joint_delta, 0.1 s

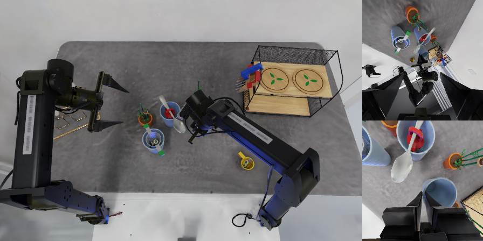R joints 40 102 86 -56 5 -14, 315 -60 122, 24 13 -96, 79 -60 12, 3. L joints 4 91 105 -93 50 -65, 299 189 308, 14 -75 -64, 88 -21 44, 90. Camera -7 2 887, 41 1 -91, 1 -100 -1

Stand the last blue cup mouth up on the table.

R500501488512500501497 L500500500500500500501
